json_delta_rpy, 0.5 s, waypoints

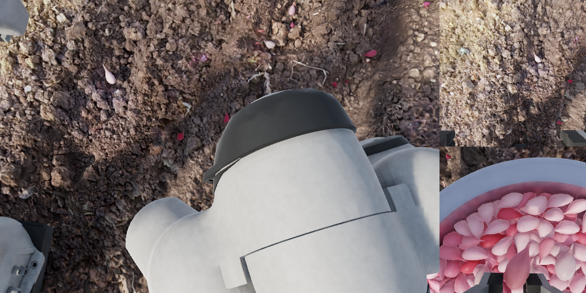R 142 -543 220, 1 -3 -100, -40 -91 2, 16. L 326 205 419, -2 0 -100, -1 -100 0, 78. Camera -9 -225 1161, 26 3 -96, 13 -99 0

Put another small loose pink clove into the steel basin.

{"right": {"position": {"x": -55.6, "y": -31.2, "z": -32.8}, "rotation": {"roll": 1.4, "pitch": 0.4, "yaw": -9.5}, "grip": 0.15}}
